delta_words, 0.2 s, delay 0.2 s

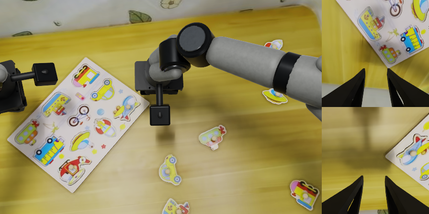R -5 805 315, -1 100 5, -100 -1 -3, 35. L -314 757 265, -1 100 0, 30 0 -96, 35. Camera 869, 0 95 32, 100 0 0

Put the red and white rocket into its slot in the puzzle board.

R right 57 up 7 away 26 tipaway 2 tipright 1 open 1 L left 3 down 1 away 13 tipaway 0 open 1
